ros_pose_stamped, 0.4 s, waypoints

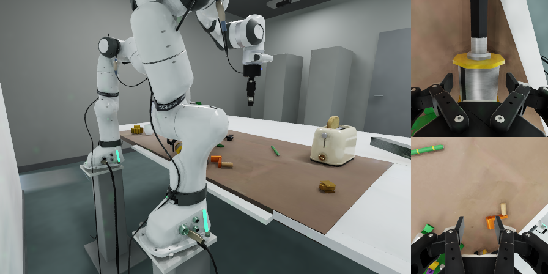R 408 -313 272, 1 0 -100, -82 -57 -1, 48. L 215 -45 27, -1 0 -100, -90 43 1, 83. Camera -346 -914 327, 62 75 -22, 77 -64 0
right_pose: {position: {x: 0.4078, y: -0.3134, z: 0.2717}, orientation: {x: -0.887, y: 0.462, z: -0.005, w: 0.002}}
right_gripper: {position: 0.0484}
left_pose: {position: {x: 0.2152, y: -0.0449, z: 0.0270}, orientation: {x: 0.536, y: -0.845, z: -0.003, w: 0.003}}
left_gripper: {position: 0.0830}

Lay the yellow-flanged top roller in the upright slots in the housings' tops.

right_pose: {position: {x: 0.4078, y: -0.3131, z: 0.2717}, orientation: {x: -0.887, y: 0.462, z: -0.005, w: 0.002}}
right_gripper: {position: 0.0478}
left_pose: {position: {x: 0.2152, y: -0.0450, z: 0.0270}, orientation: {x: 0.535, y: -0.845, z: -0.002, w: 0.002}}
left_gripper: {position: 0.0394}
